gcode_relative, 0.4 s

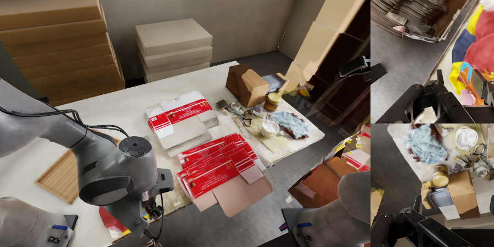R 347 -532 399, 47 1 -88, -2 100 0, 87. L 56 125 54, -14 7 -99, 56 83 -2, 43. Camera -119 -8 720, 66 -1 -75, -1 -100 0

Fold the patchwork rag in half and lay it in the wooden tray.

T2 G91 G1 X-1.4 Y-2.8 Z-16.7 A0.0 B0.0 C0.0 S42.5
